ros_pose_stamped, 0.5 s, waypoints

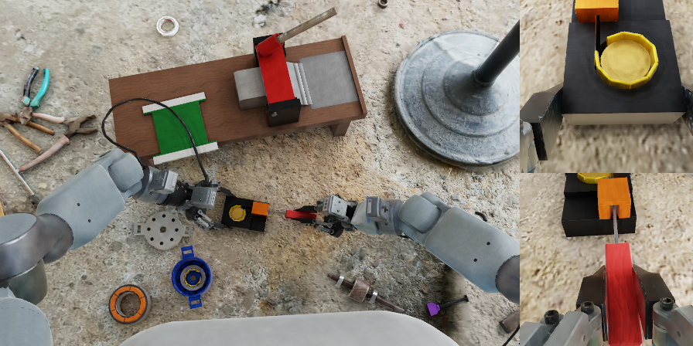R 356 -90 30, 18 82 -55, 98 -22 0, 18. L 374 58 15, -16 -74 -65, -98 22 -2, 70. Camera 104 7 1197, 29 -2 -96, -5 -100 0
right_pose: {position: {x: 0.3564, y: -0.0901, z: 0.0302}, orientation: {x: -0.685, y: -0.551, z: -0.372, w: 0.298}}
right_gripper: {position: 0.0179}
left_pose: {position: {x: 0.3740, y: 0.0577, z: 0.0148}, orientation: {x: 0.566, y: -0.712, z: 0.265, w: 0.320}}
left_gripper: {position: 0.0702}

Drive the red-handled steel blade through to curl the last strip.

right_pose: {position: {x: 0.3527, y: -0.1102, z: 0.0306}, orientation: {x: -0.685, y: -0.551, z: -0.372, w: 0.297}}
right_gripper: {position: 0.0003}
left_pose: {position: {x: 0.3690, y: 0.0614, z: 0.0090}, orientation: {x: 0.569, y: -0.713, z: 0.257, w: 0.318}}
left_gripper: {position: 0.0289}
